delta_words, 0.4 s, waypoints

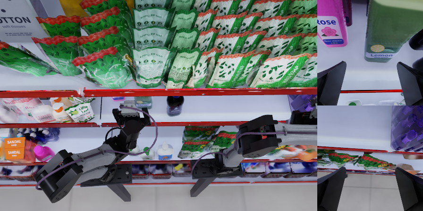R 516 942 372, -3 56 83, 100 -5 7, 87. L -98 1077 475, 5 22 97, 99 -13 -2, 87. Camera 1178, 0 91 42, 100 0 0

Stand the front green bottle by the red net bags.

R right 0 L right 34 down 12 near 3 tipaway 7 cw 1 tipleft 7
